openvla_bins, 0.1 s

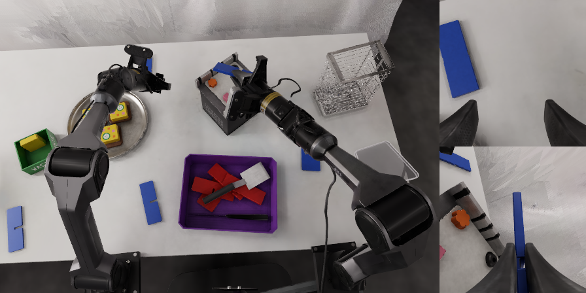R 44 -179 776, -53 -61 58, 16 -75 -64, 8. L -207 -208 948, 19 -22 96, 96 25 -13, 56. Camera 906, -2 -38 -93

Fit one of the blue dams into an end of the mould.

127 126 128 116 121 141 0 120 124 138 124 122 116 146
